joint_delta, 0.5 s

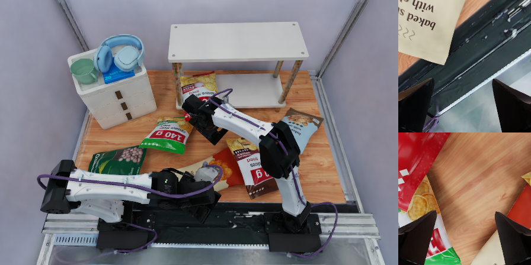R joints 48 120 104 -60 24 88, 336 11 104, 43 -12 -89, -64 -74 -21, 83. L joints -87 73 56 -51 -16 -47, 35 40 136, 29 -36 -89, -60 -79 12, 83. Camera -166 13 953, 51 2 -86, 2 -100 -2

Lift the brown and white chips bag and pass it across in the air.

R502501518478506512500 L486602545575551580500
